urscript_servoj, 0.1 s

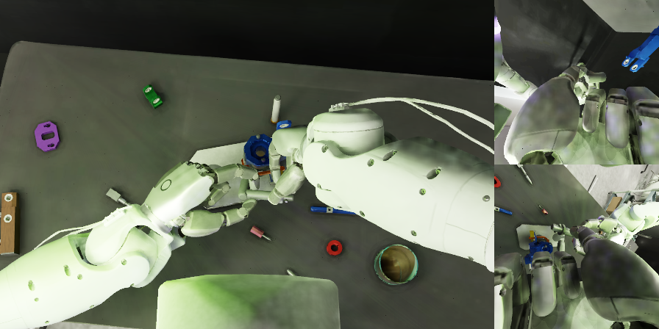R joints 154 -19 -57 113 -3 14 -21, 364 -44 290, -41 21 -89, -87 18 45, 25, tips -50 -73 198, -47 -105 197, -29 -73 101, -9 -77 96, 10 -85 87. L joints 59 -61 7 121 -81 -29 2, 358 -10 273, 5 -92 -38, 95 -7 30, 12, tips -41 86 192, -42 106 191, -23 80 98, -2 81 92, 15 86 84. Camera 175 2 1053, 28 0 -96, 0 -100 0
servoj([2.6819, -0.3387, -0.9968, 1.9671, -0.0530, 0.2458, -0.3726]) # right
rq_move(186) # right
set_thumb([-0.050, -0.073, 0.198]) # right
set_index([-0.047, -0.105, 0.197]) # right
set_middle([-0.029, -0.073, 0.101]) # right
set_ring([-0.009, -0.077, 0.096]) # right
set_little([0.010, -0.085, 0.087]) # right
servoj([1.0279, -1.0671, 0.1147, 2.1162, -1.4054, -0.5044, 0.0373]) # left
rq_move(223) # left
set_thumb([-0.041, 0.086, 0.192]) # left
set_index([-0.042, 0.106, 0.191]) # left
set_middle([-0.023, 0.080, 0.098]) # left
set_ring([-0.002, 0.081, 0.092]) # left
set_little([0.015, 0.086, 0.084]) # left

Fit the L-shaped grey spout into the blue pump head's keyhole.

servoj([2.7138, -0.3519, -0.9947, 1.9192, -0.0419, 0.3253, -0.3792]) # right
rq_move(180) # right
set_thumb([-0.050, -0.074, 0.198]) # right
set_index([-0.047, -0.105, 0.196]) # right
servoj([0.9647, -1.1201, 0.0668, 2.1206, -1.5694, -0.6543, 0.0309]) # left
rq_move(255) # left
